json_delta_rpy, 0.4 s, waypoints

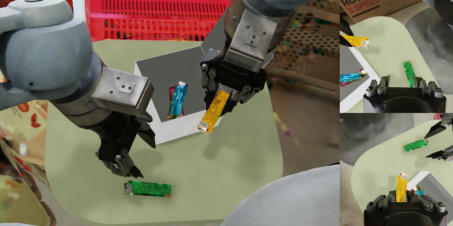R 309 22 626, -7 3 -100, 44 90 0, 22. L 243 133 580, -7 -42 -90, -90 41 -13, 51. Camera 0 199 1207, 46 -16 -88, -8 -99 14

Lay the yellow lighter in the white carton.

{"right": {"position": {"x": 73.6, "y": 39.7, "z": 2.6}, "rotation": {"roll": 0.0, "pitch": -1.0, "yaw": -0.6}, "grip": 0.10}, "left": {"position": {"x": -23.8, "y": 12.3, "z": -39.8}, "rotation": {"roll": -4.2, "pitch": 9.9, "yaw": 16.5}}}
